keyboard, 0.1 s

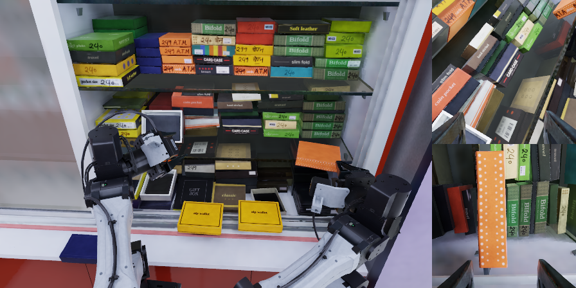R 307 400 561, -7 1 100, 1 -100 1, 49. L -99 341 597, 73 -1 68, 47 73 -50, 59. Camera 664, 0 49 87, 100 0 0

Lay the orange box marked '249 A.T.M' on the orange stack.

-
